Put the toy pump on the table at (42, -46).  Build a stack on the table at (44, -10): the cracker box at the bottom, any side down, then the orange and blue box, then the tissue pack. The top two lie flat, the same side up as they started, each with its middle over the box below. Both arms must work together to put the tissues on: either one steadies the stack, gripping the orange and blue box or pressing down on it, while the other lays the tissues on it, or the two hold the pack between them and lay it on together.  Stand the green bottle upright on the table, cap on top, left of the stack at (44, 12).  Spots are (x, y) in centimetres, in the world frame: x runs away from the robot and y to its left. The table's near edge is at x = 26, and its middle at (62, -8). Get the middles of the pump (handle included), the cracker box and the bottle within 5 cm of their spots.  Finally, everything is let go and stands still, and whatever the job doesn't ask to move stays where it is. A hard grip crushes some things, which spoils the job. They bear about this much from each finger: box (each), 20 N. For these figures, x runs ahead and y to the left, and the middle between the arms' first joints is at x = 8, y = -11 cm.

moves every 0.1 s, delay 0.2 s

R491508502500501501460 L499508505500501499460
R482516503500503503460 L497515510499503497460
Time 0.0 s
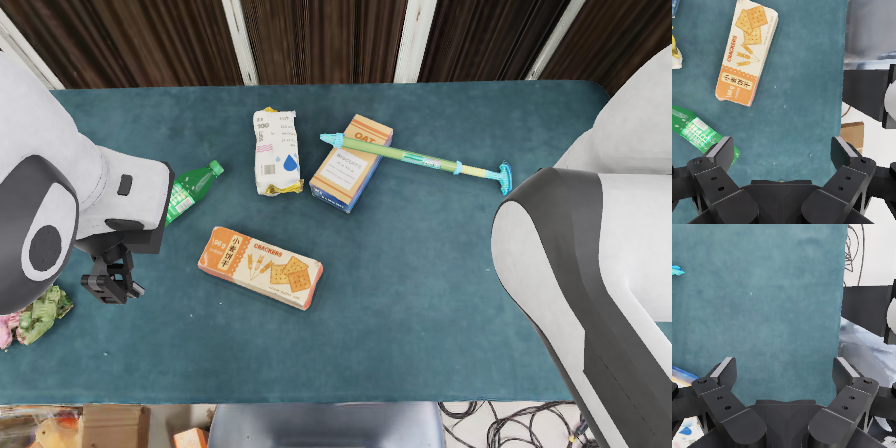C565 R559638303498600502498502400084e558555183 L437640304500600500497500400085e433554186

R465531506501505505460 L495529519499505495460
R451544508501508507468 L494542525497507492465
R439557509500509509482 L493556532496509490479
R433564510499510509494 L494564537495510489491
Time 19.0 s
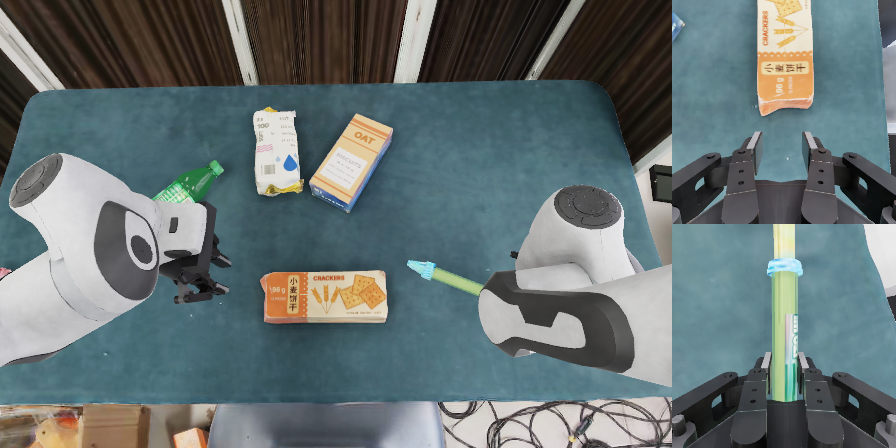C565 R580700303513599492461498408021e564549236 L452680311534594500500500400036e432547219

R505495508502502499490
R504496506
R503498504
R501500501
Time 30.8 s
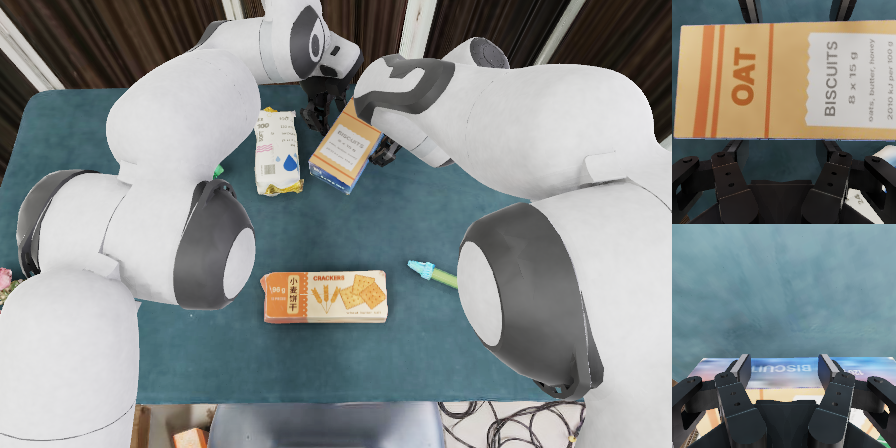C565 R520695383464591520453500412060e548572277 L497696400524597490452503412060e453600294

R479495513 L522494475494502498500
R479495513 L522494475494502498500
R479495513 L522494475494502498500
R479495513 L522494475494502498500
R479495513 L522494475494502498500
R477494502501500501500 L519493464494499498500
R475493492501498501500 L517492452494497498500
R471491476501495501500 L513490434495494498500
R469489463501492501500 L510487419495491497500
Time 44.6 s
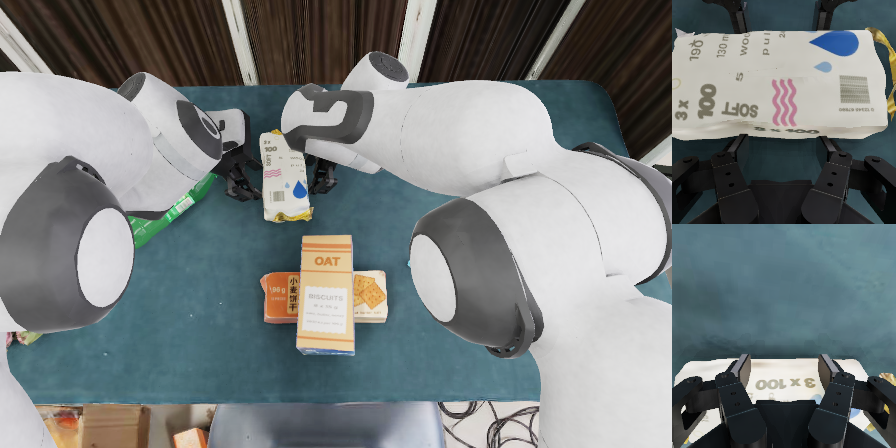C565 R483707376458591498512503401060e541584285 L457706373541591508512503401060e436572279

R476453493496500499500 L524457499496499500500
R476458491496500499500 L524462497496499499500
R476471489496500499500 L524475495496499499500
R475482488496500499500 L524486494495500500500
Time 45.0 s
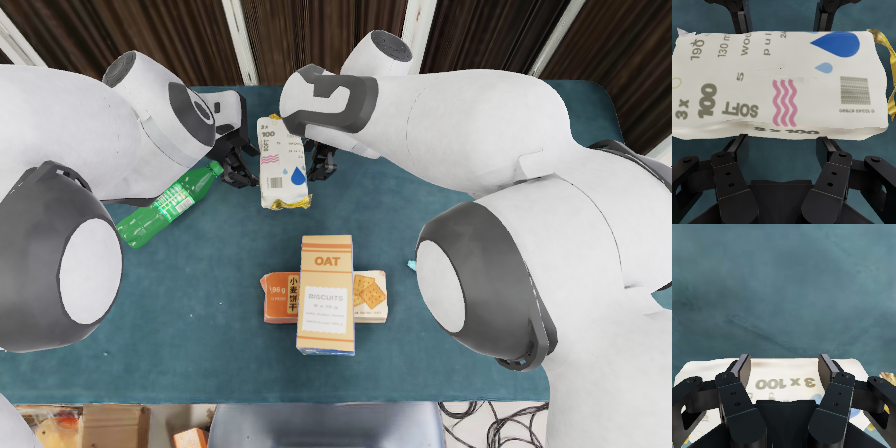C565 R483696378458591499512504401060e542580283 L457695375541591509513504401060e436569276

R476491487495500499500 L525494493495500500500
R476494487495500499500 L525498494495500500500
R476494488496500499500 L525498494495500500500
R476493488496500499500 L525497495496500500500
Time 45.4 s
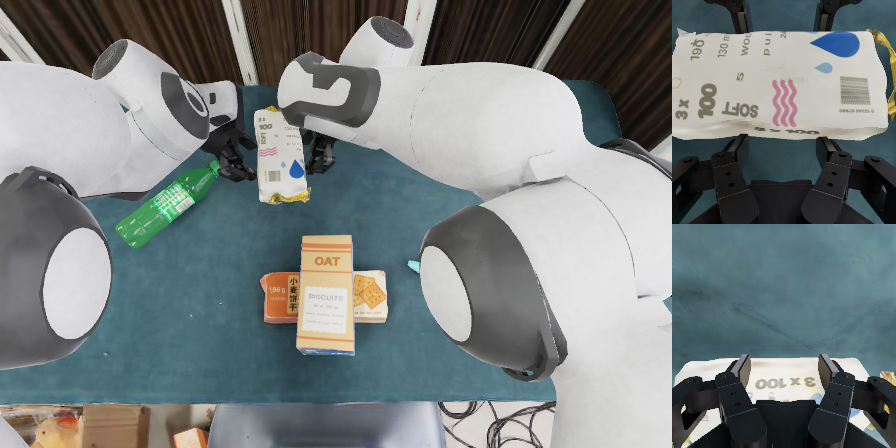C565 R483694378457590498512504401060e542578282 L457693374541591509514504401060e436567274

R476493489496500499500 L525497496496501500500
R476493489496500499500 L525497496496501500500
R476493489496500499500 L525497496496501500500
R476493489496500499500 L525497496496501500500
R476493489496500499500 L525497496496500500500
R476493489496500499500 L525497496496500500500
R478482483496501499500 L527486490496501500500
R480472476496502499500 L529476484496502500500
R486461460496503499500 L534464468496503500500
R491452446496503499500 L539456454496504499500
R496456430496504500500 L544460438496504499500
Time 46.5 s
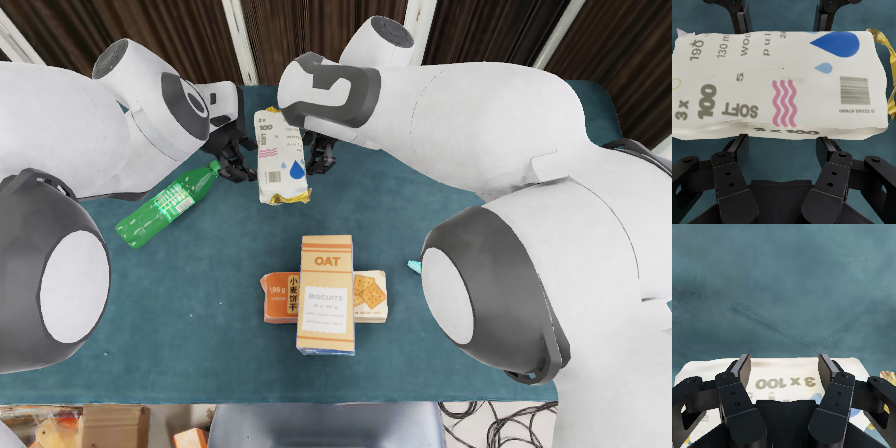C565 R483692376458591498512504401060e543575279 L458691373541591509513504401060e436564271

R499463419496505500500 L547467427496504500500
R500474412497505501500 L549477421496505500500
R501481411498505501500 L550485419496504500500
R501485413499504502500 L550489420497504499500
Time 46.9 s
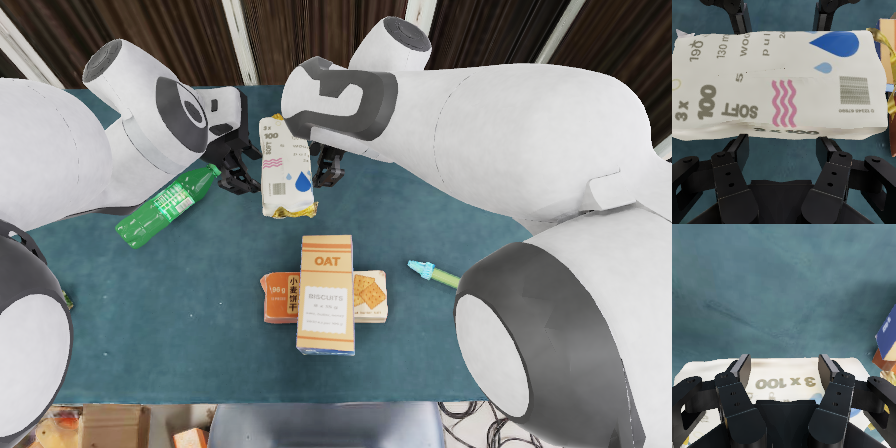C565 R490683356459591498507501400060e546562264 L464682354541591506508503400060e437556256

R501486416500503502500 L550490421498503499500
R500485418500503502500 L550489423498503498500
R500483419500503502500 L549488424499503498500
R498482424500503502500 L547487428499503498500
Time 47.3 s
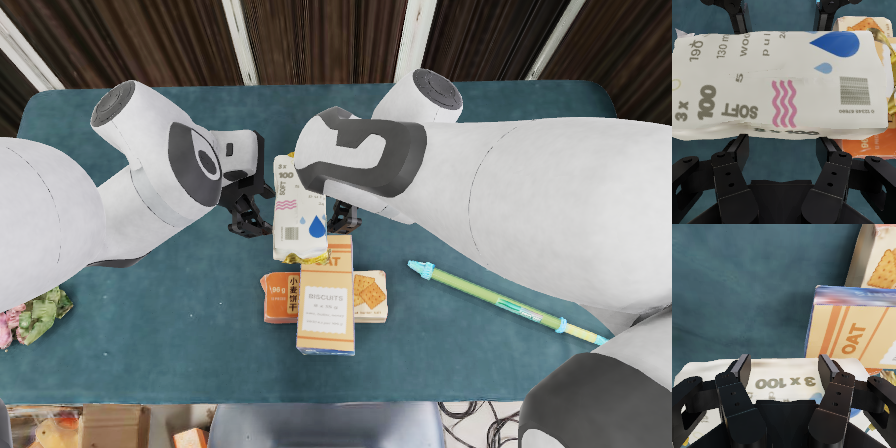C565 R498683334459591499503500400060e549553248 L472682333540592503504501400060e438550242

R497481428500503502500 L546486432499503498500
R492485441 L542490445499503498500
R488490453 L538495456499502497500
R483497469 L533502471
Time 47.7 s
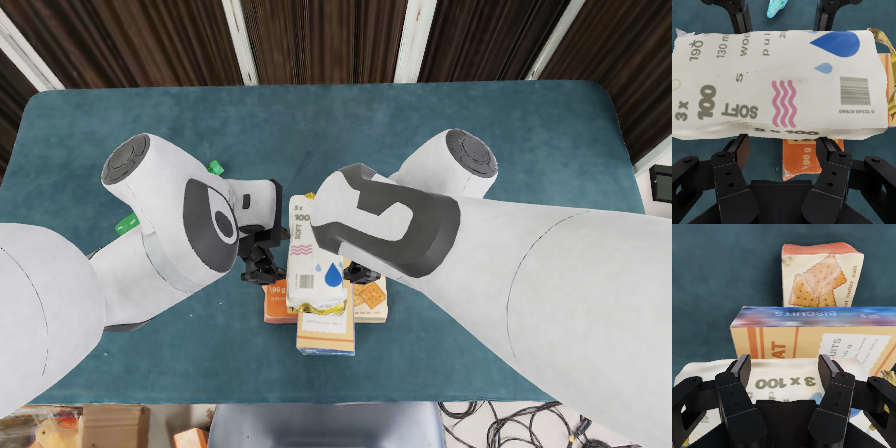C565 R504682314460592500499500400060e551548233 L478681315540592501501501400060e438547230

R479503480 L529508481
R476508489 L526513490
R474511495 L525516496
R474514498 L524518499498501498500
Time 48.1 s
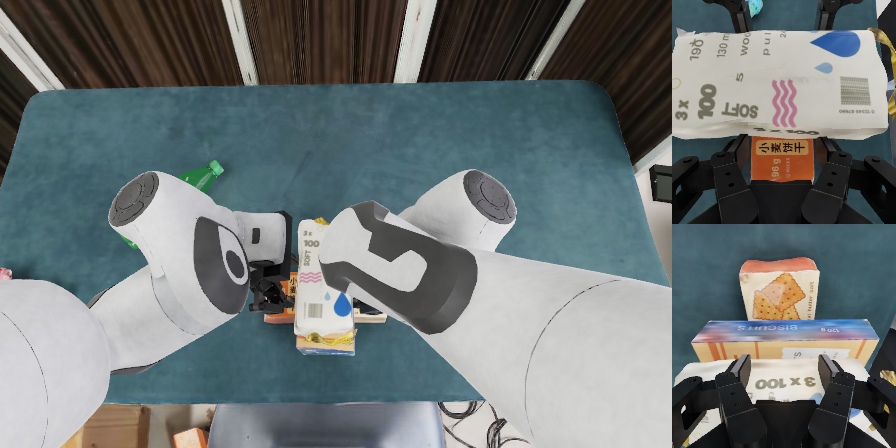C565 R506685308460592501499501400060e551547228 L480684308540592502501502400060e438547226

R473516500 L524521501497501498500
R473511501499499502500 L524516502497501498500
R473505503499499502500 L524510504497501498500
R473500503499499503500 L524505504497501498500
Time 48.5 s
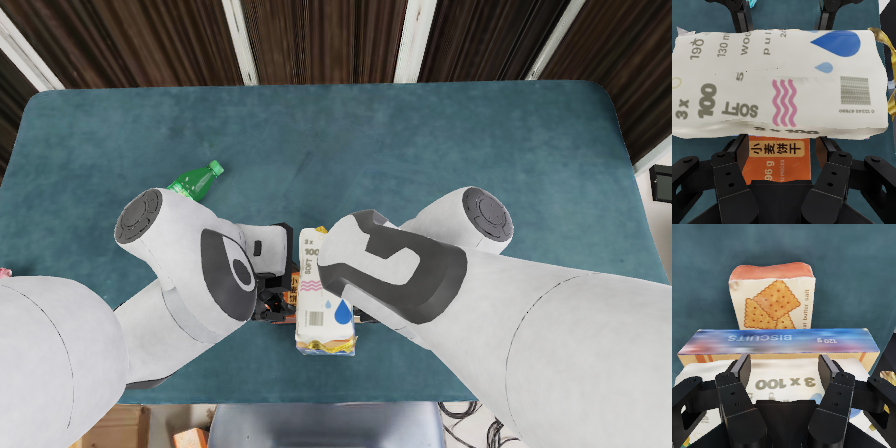C565 R506690307460592502498502400060e550548231 L480689307540592503501503400060e439547229

R473499503498499503500 L524503504498501498500
R474499503498499503500 L524503504498501498500
R474498503498498503500 L524503504498501498500
R474499502498498503500 L524503503498501498500
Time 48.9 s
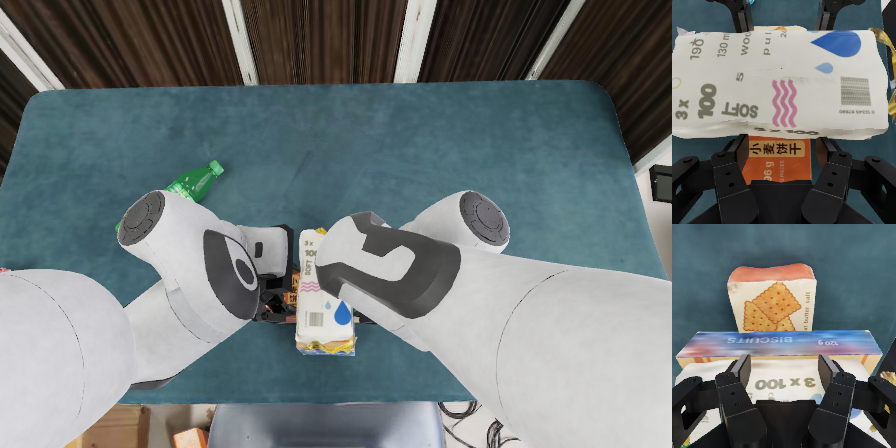C565 R506690307460592503498502400060e550548232 L480689307540592503501503400060e439548230

R474498502498498503500 L524503503498501498500
R479497502498498503500 L519502503498501498500
R485497502498498503500 L514501504497501498500
R494495502498498503500 L505500504497501498500
R503494502498499503500 L496498504497501498500
R510488501498499503500 L489493504498502498500
R516482501498499503500 L483487503498502498500
R515476500498498502500 L483474503
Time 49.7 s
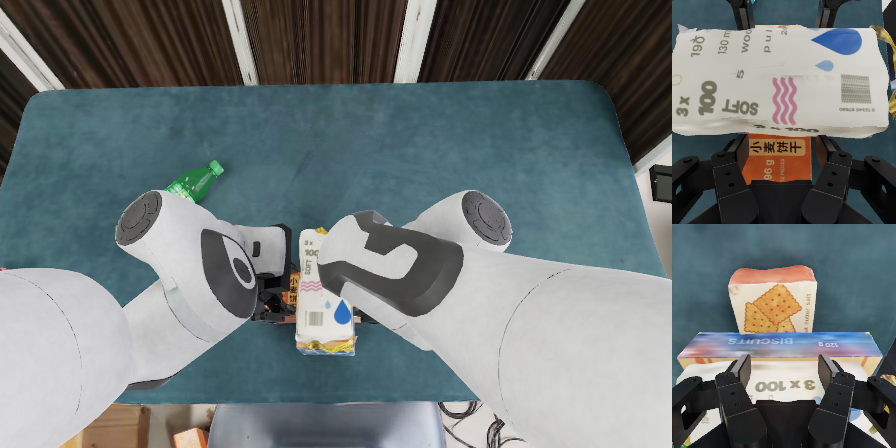C565 R507690307460592503498502400060e551548231 L479689308541591502502502400060e439547229

R512472499 L486461502
R509466496 L480451509498498502525
R507463494 L473445516497493505525
R511458494 L459462534494485511525
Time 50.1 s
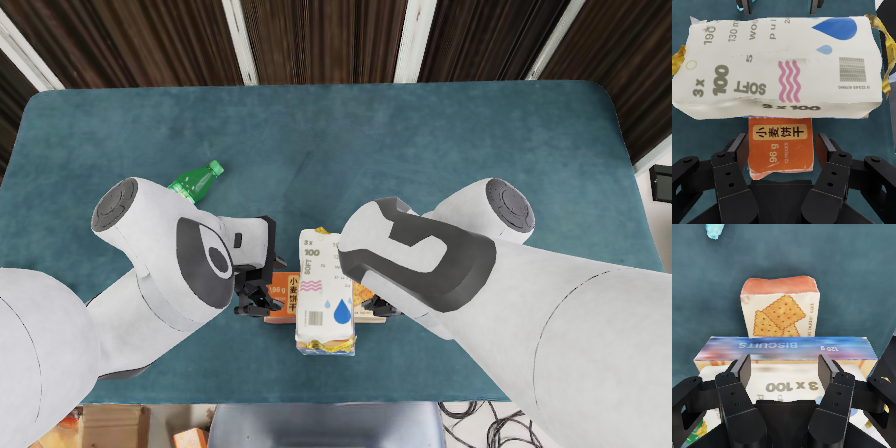C565 R512684309458591502500502400060e553547226 L472681310540592501500501400065e437547224

R517454494 L448481549492478516514
R528454494498501497500 L441503562489474520500
R537455495498501493500 L440518569487472522500
R544461495498501491500 L442528575485471522500
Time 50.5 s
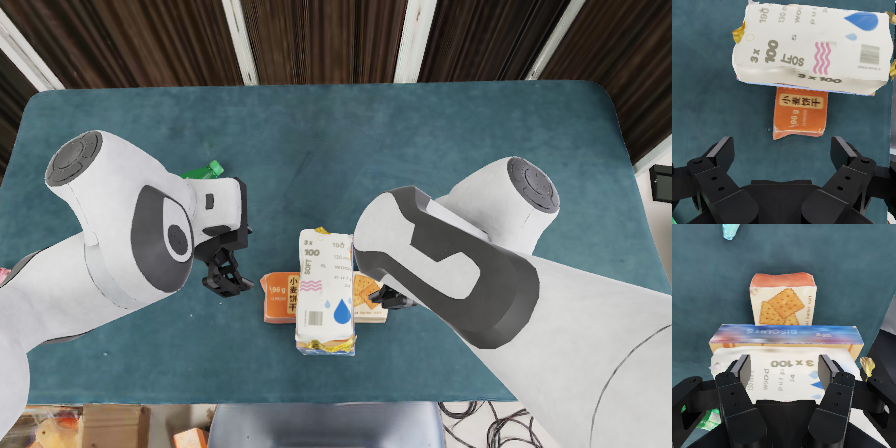C565 R515674310458591501501502400060e554547217 L458673319527596505518500402085e435547222

R546467495498501490500 L443534579485471522500
R543473496498501491500 L443535581486471522500
R539477497498501491500 L440534582486470522500
R533480498498502493500 L443530575488473521500
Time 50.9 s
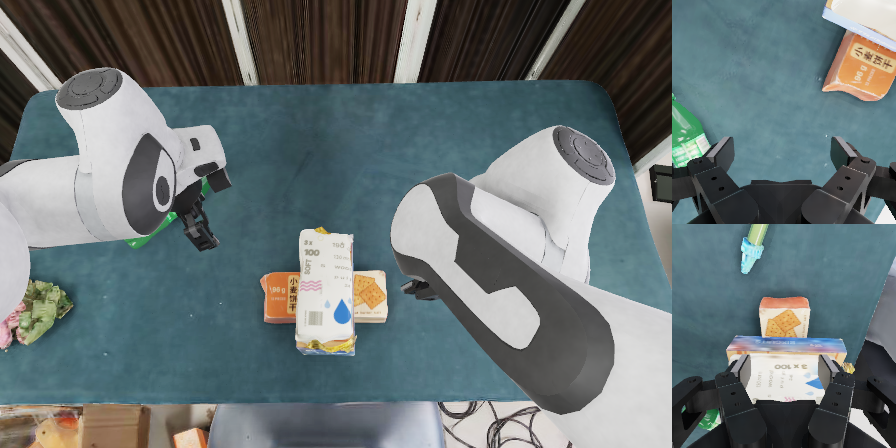C565 R528665310466594502502503400060e555548207 L439678338504600498546496411085e434550241

R528481499497502493500 L445526569489475520500
R522484498497502494500 L456520556492481517500
R518485498497502495500 L466515544494485515500
R512488498497502496500 L479509529496490512500
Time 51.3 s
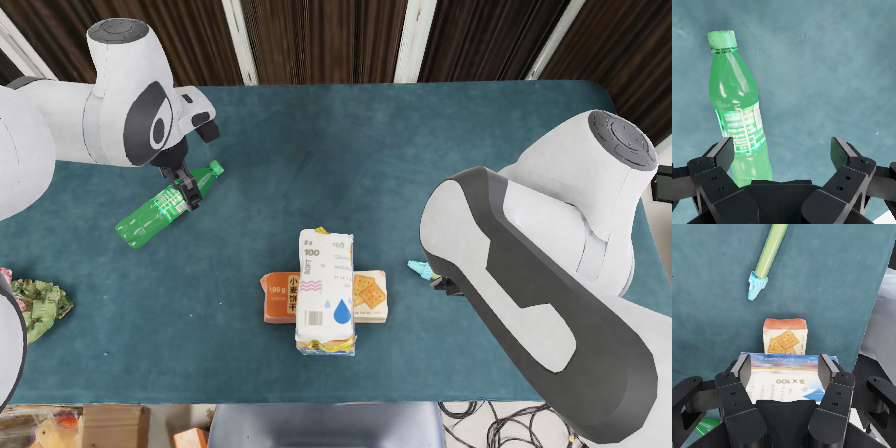C565 R537662310471596502503503400060e554548203 L424686356490598486566496425085e431559262

R509490497497502497500 L487504518497494509500
R506492497497502498500 L491500510498496508500
R506492496497502498500 L491499507499497507500
R505492496497502498500 L490499505499497507500
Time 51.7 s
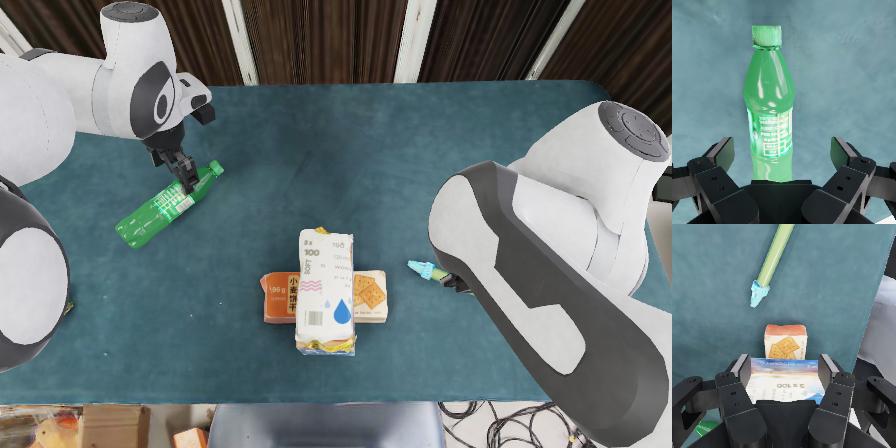C565 R539661311472596502503503400060e554549202 L421688362486597482571497430085e431564271

R505492496497502498500 L490499505499497506500
R504493498498502498500 L492500505499498505500
R502495499 L496501505499499503500
R501497499 L498503503
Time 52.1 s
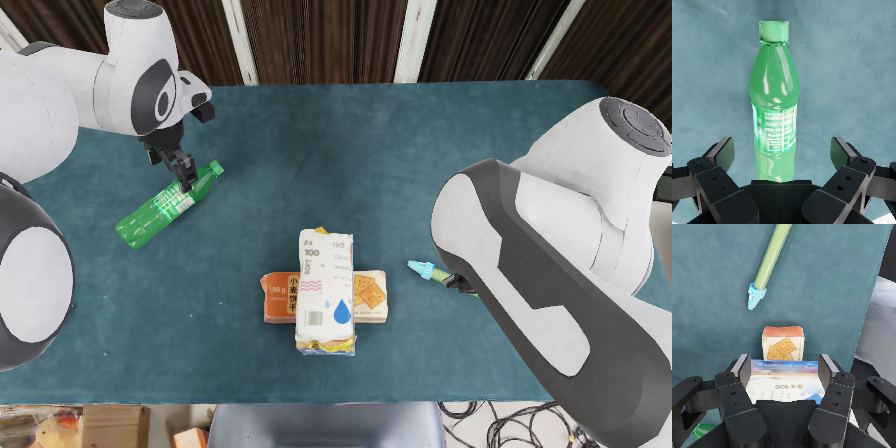C565 R540659310474597500502501400060e554549202 L419687362482597481572500431085e431565271

L500503502
hold
hold
L500498499
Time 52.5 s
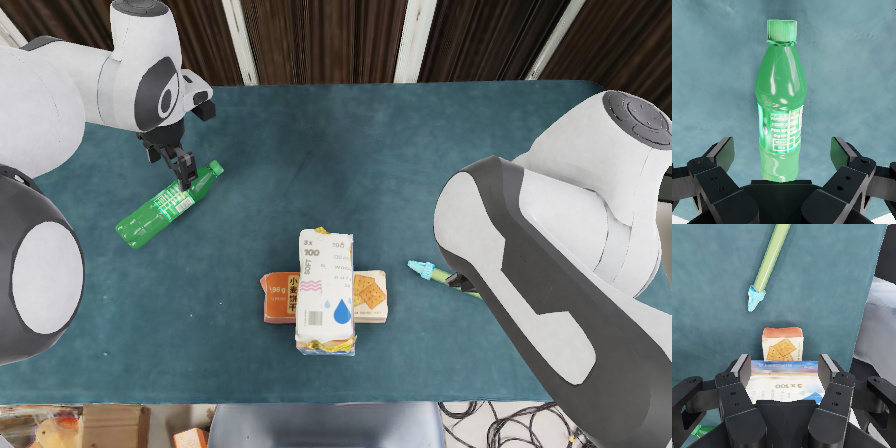C565 R540658310475597500501501400060e554549201 L419688363481596481573500431085e432566272

L500498499
L500498498
L500498498
L500498498
L500498498
L500498498
L500498498
L500498498
L500498498
L500498498
L500499498
hold
L500501498
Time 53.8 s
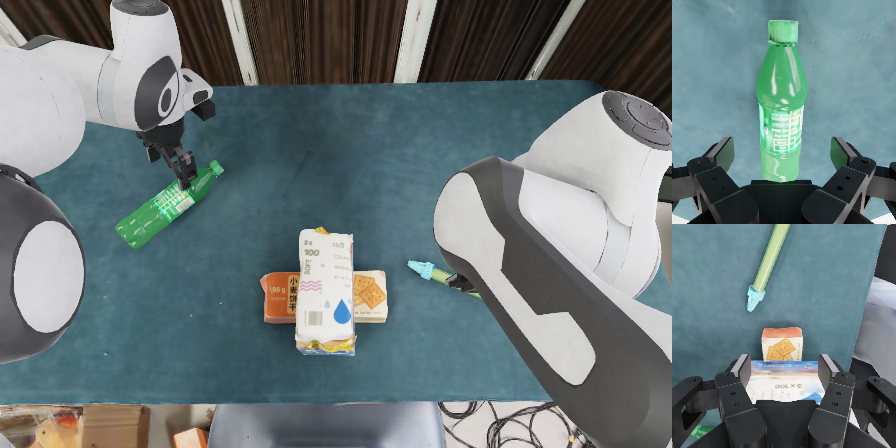C565 R540658310475597500501500400060e554549201 L419688364481596481573501431085e432566273

L500501498
hold
hold
hold
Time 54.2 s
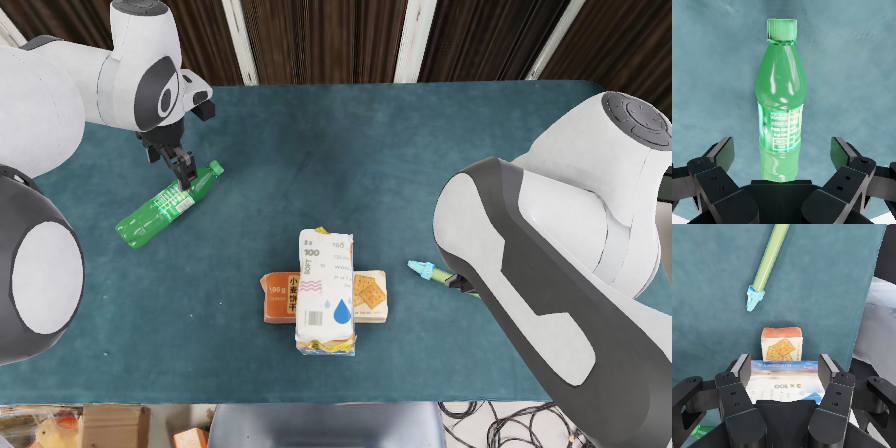C565 R540659310474597500501500400060e554549201 L419688363481596480573500431085e432566272

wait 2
L496511499501502499500
L492522497501503499500
L489532495501504499500
L487538495500504499500
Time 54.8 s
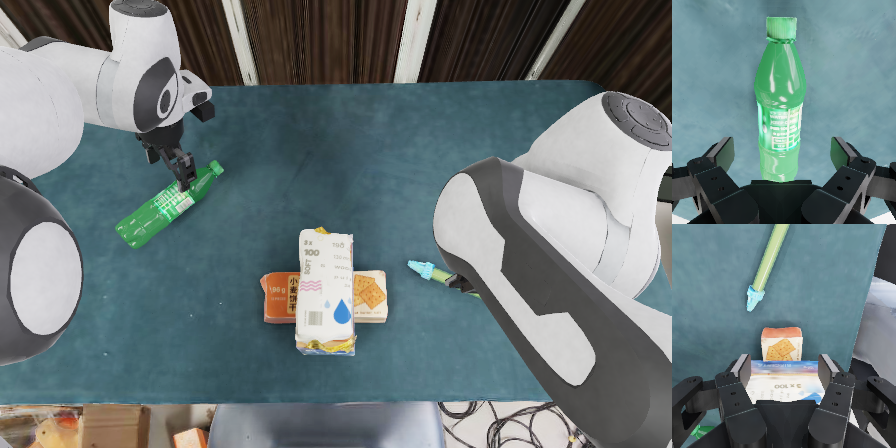C565 R540659310474597500501500400060e554549201 L418690362482596481572500431085e431566273

L488540497500503500500
L490540499
L492539501
L493538502
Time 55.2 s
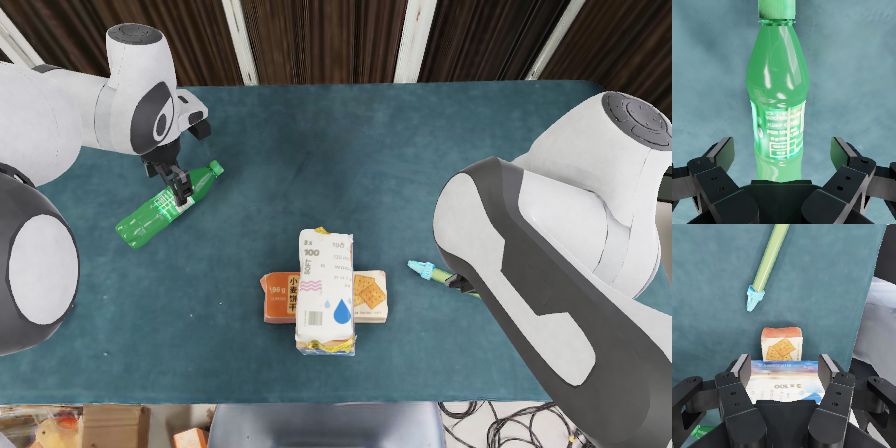C565 R540659310474597500501500400060e554549201 L415699359482597481571500429085e430568275

L493535502
L493533502
L494524504
L496517505
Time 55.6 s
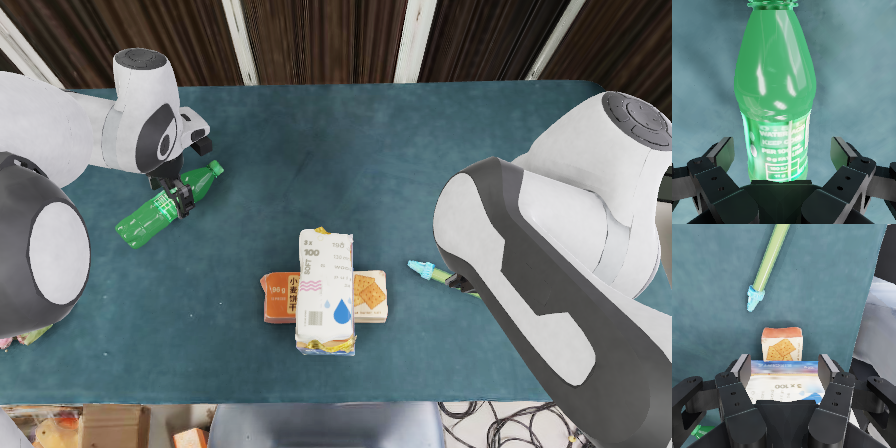C565 R540658310475597500501501400060e554549201 L413707357482597481570499429085e429570277

L497510506501501500460
L497507507501501501460
L497506507501501501460
L497506506501501501460
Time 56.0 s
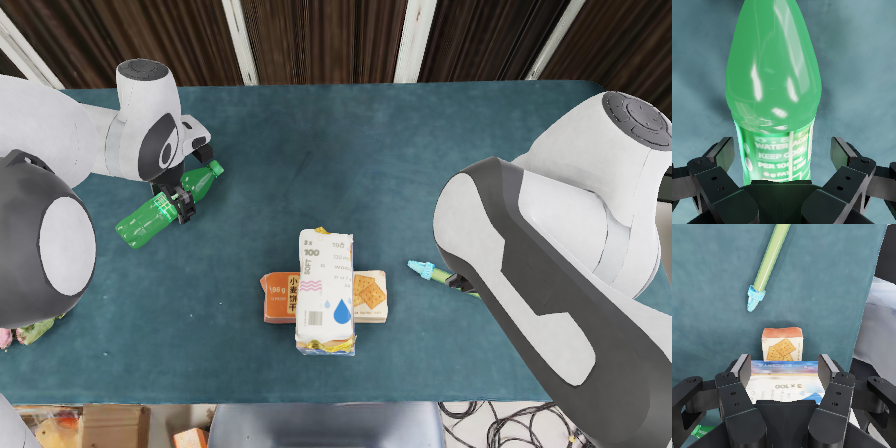C565 R540659310475597500501501400060e554549201 L413710357482597481570499429065e429572279

L498506506501500500460
L498507505501500500460
L498507505500500500460
L498507505
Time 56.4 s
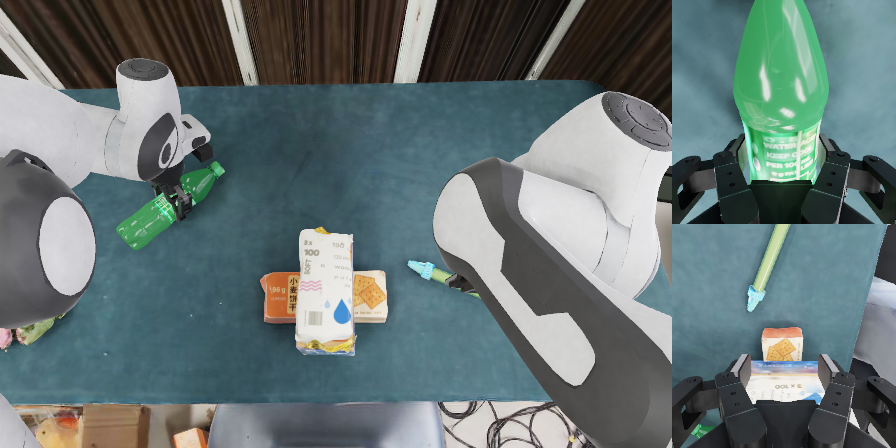C565 R540659310475597500501501400060e554549201 L413710358482597482570500429058e429572279

L499507504
L499507504
L499507503
L499506503
L500507502
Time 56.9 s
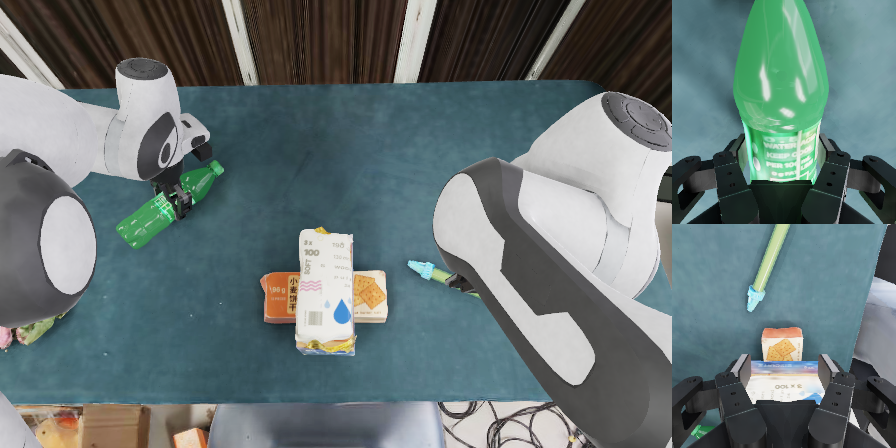C565 R540659310475597500501500400060e554549201 L412709358482597482570500429058e429571278

L500507502
L500506502
L500506502
L500506502
L500506502
L500506502
L500492502
L500478502
L501459498
L503441493
L506435486503502492490
L510437481508505483490
L514445471512506475490
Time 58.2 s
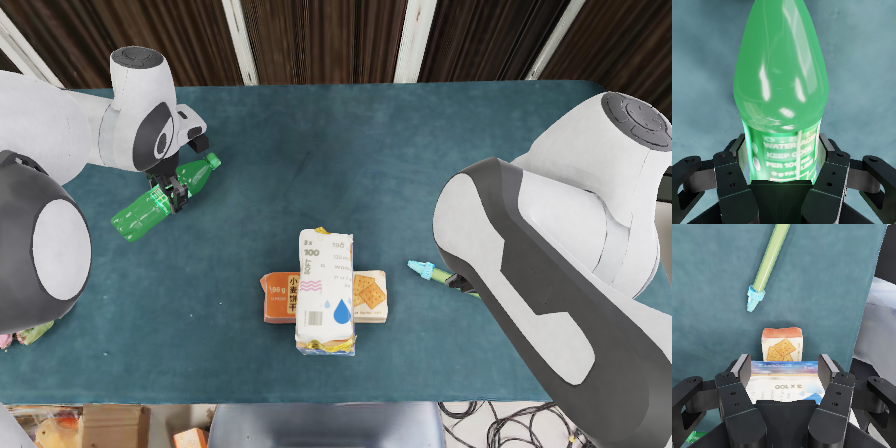C565 R540659310475597500501500400060e554549201 L411701361481597484569502428058e428568275

L515452464514507472490
L515458459515507471490
L518460458515508472490
L521463458516508472490
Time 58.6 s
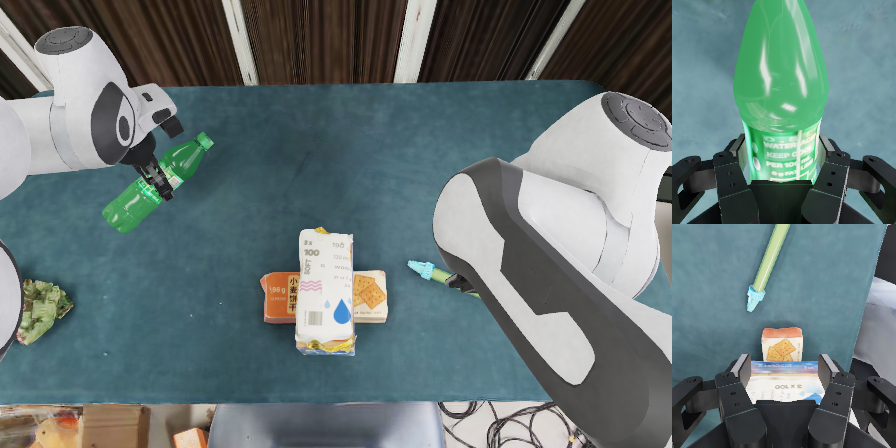C565 R540659310475597500501500400060e554549201 L414686356511599500562493422058e426558260

L523465460516508473490
L524469459516508473490
L526472458516508472490
L527475457516509471490
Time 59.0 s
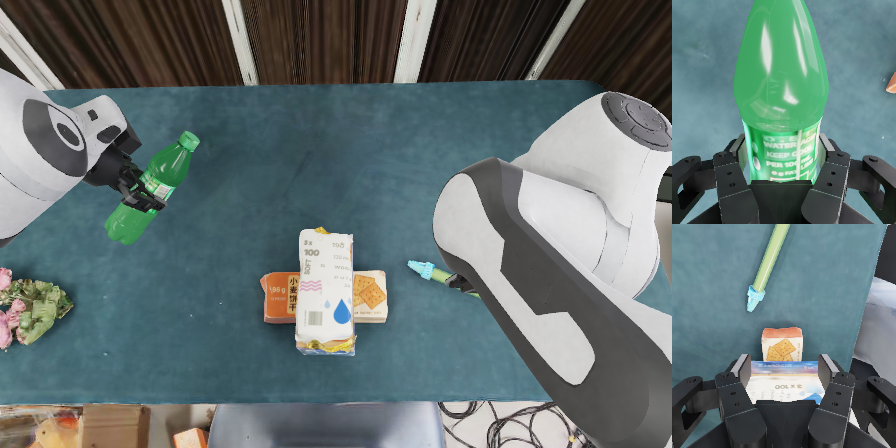C565 R540659310475597500501500400060e554549201 L418679347539591514554490416058e425552249

L528477458516509471490
L528480458517509470490
L528482459518508470490
L528483459518508470490
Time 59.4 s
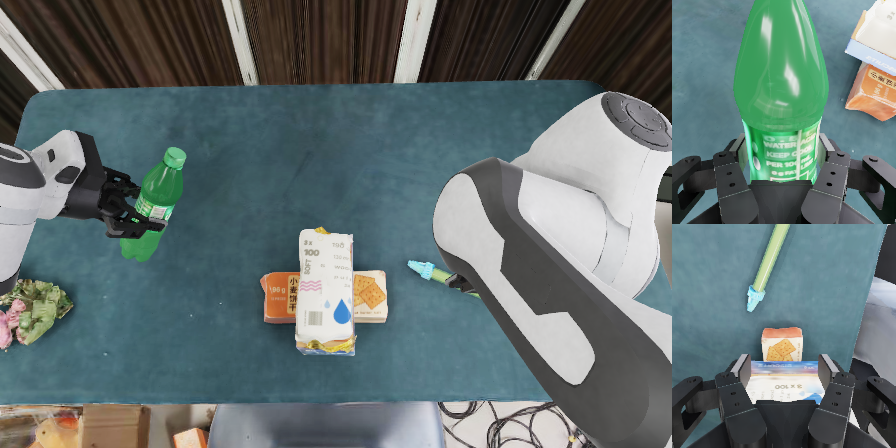C565 R540659310475597500501500400060e554549201 L423676335565573522542489410058e423551243

L528484460518507469490
L527485463518507469490
L526488467519506469490
L524493470516504474490
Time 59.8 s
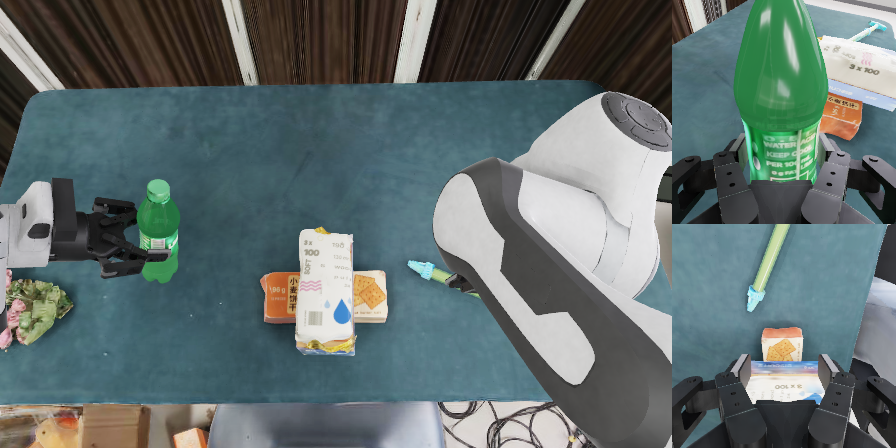C565 R540659310475597500501500400060e554549201 L428674323582552524533493406058e420551243

L523497472513503478490
L521499476509501485490
L520499479507500490490
L516494488505499494490
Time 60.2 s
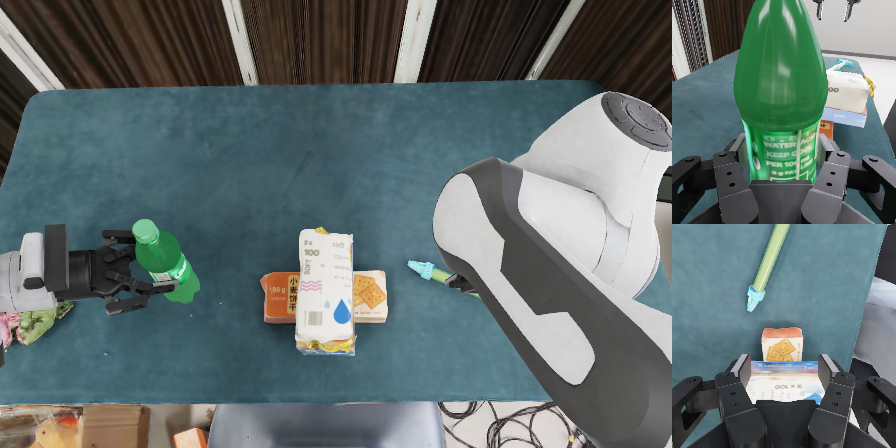C565 R540659310475597500501500400060e554549201 L434677311592531524526497403058e414554247

L512488495505498495490
L508485501504498496490
L506484504504497496490
L506484504504497496490
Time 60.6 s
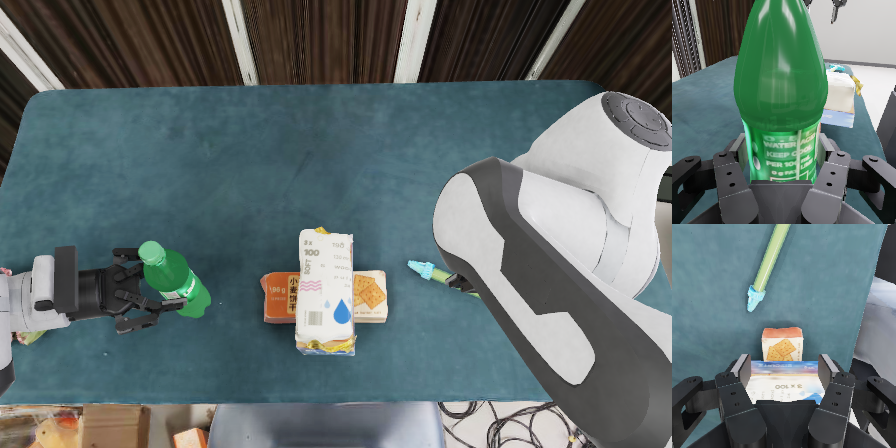C565 R540659310475597500501501400060e554549201 L436679308593529523525497403058e412555249

L506484504504497496490
L505486502504498497490
L504489500503499498490
L502493499
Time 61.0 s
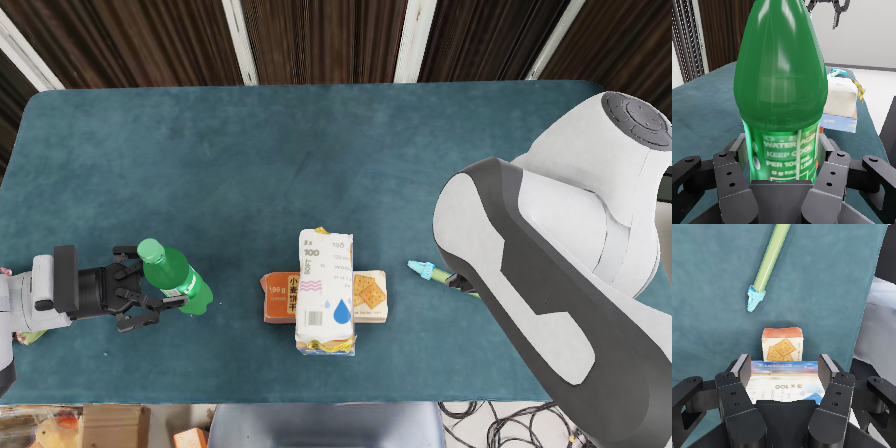C565 R540659310475597500501501400060e554549201 L437677309593526525527499404058e412555248

L501496499
hold
hold
hold
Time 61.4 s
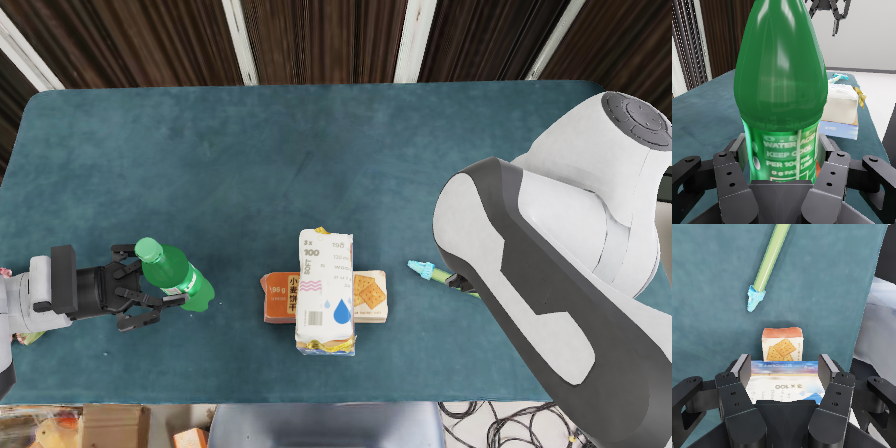C565 R540659310475597500501501400060e554549201 L437675309593525526527500404058e413554247

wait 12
L500511501
L500520501
L500527501
L499531503
L499530504
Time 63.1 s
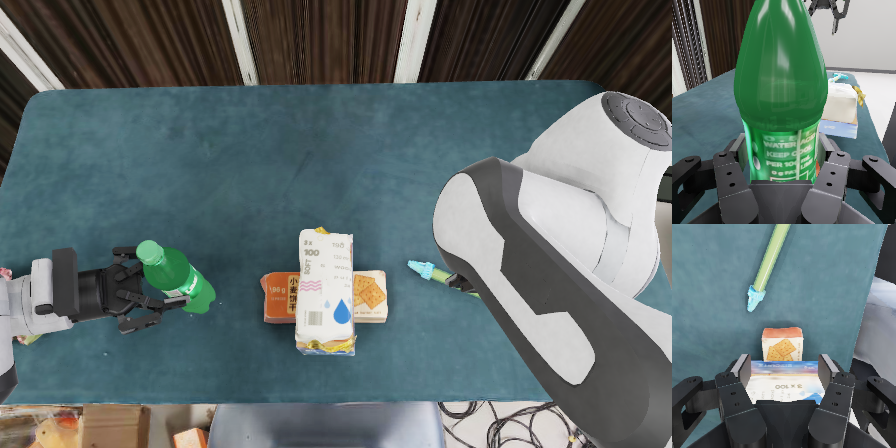C565 R540659310475597500501501400060e554549201 L438678308593525527527500404058e412555249

L499526505
L499523505
L499521505
L499519505
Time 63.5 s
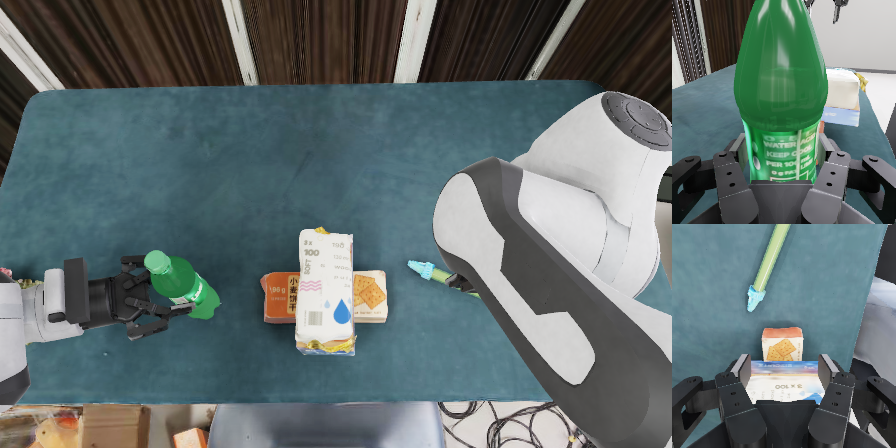C565 R540659310475597500501501400060e554549201 L438686308593524527528500404058e407559255

L500519505
L500514505
L500511505
L500511505
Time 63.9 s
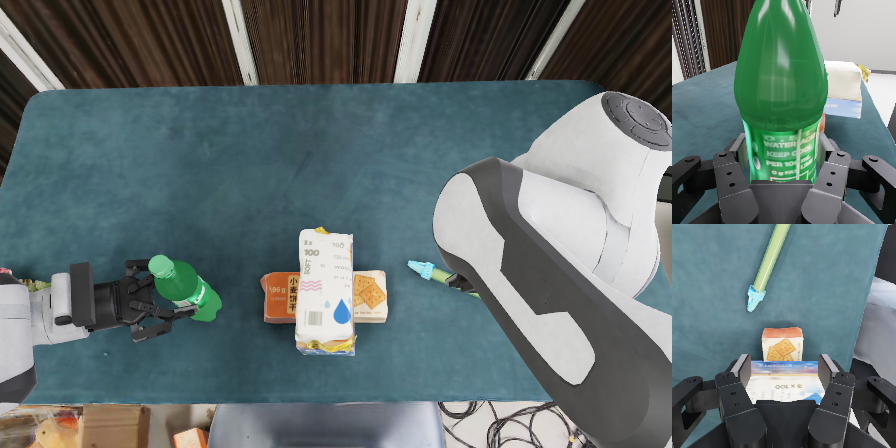C565 R540659310475597500501501400060e554549201 L437688308594523527528500404058e405562258

L500511505
L500511505
L500511505
L500511505
L500511505
L500511505500500502527
L500511505500500502527
L500511505500500502527
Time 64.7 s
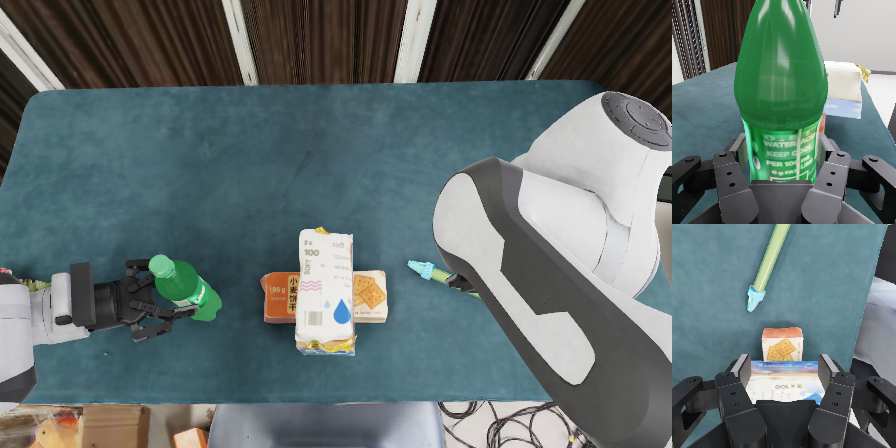C565 R540659310475597500501501400060e554549201 L437688308594523527528500404059e405562258

L500511505500500502524
L501507503500501501511
L502502503
L501499502
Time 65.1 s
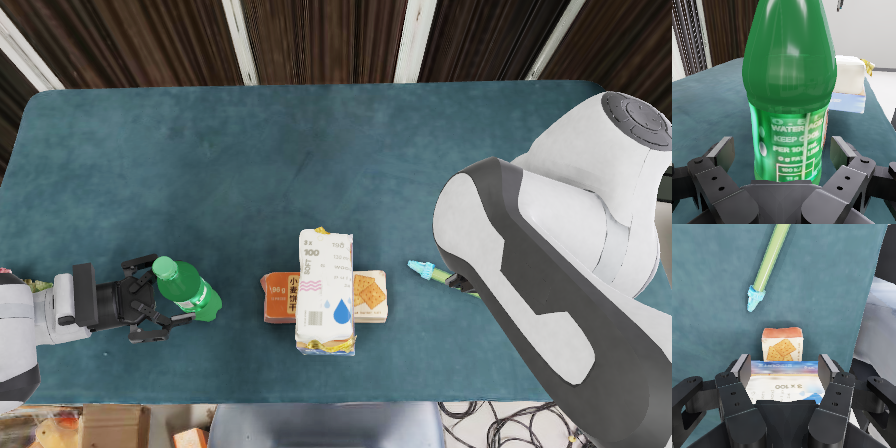C565 R540659310475597500501501400060e554549201 L437692309593524527528500404085e405563260

L500497501
L500497500
L500497499
L500497498
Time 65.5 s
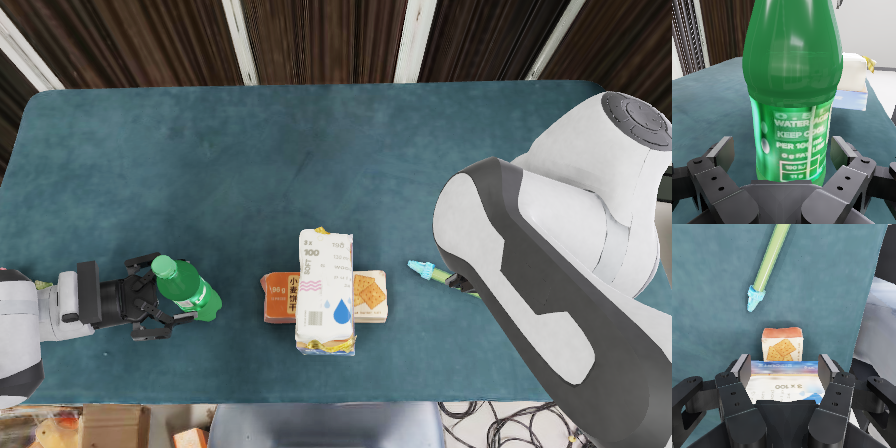C565 R540659310475597500501501400060e554549201 L437692309593524526527500404085e404564260

L500497498
L489493496
L479489493
L467484489
L459479486
L455475484
L455474484
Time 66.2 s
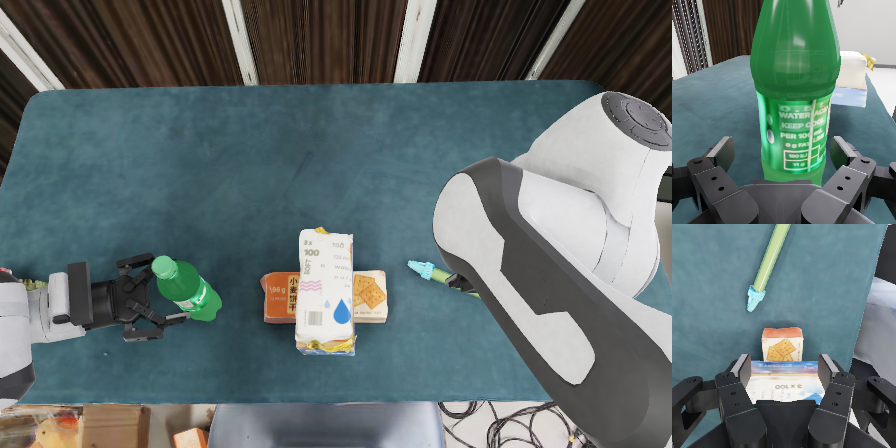C565 R540659310475597500501501400060e554549201 L430690308593525528528502404085e403563258

L456471484498501499500
L456469483497502499500
L463471485497502499500
L470474486497502499500
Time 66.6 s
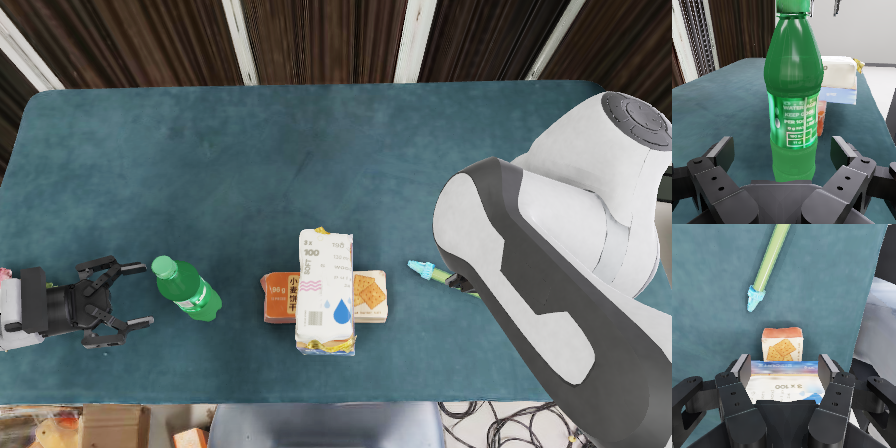C565 R540659310475597500501501400060e554549201 L417683305592526529529503404085e402561253

L482482488497502498500
L492489490497503498500
L497493491497503498500
L499495491497503498500
